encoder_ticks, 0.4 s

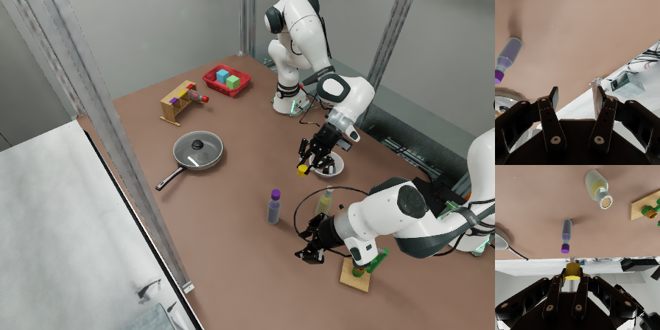R joints 17 23 50 -103 -75 121 -78, 461 40 309, 73 4 -68, -3 100 2, 34. L joints -6 14 -15 -103 -21 141 -132, 676 244 319, 30 -41 -86, 81 59 1, 59. Camera 1019 443 1100, -39 -52 -76, -80 61 0
2242,2310,2619,874,1195,3426,1161,34,1984,2212,1873,872,1813,3657,548,59

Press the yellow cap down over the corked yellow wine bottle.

2405,2404,2614,971,1202,3280,1214,0,1984,2212,1873,872,1813,3657,548,58
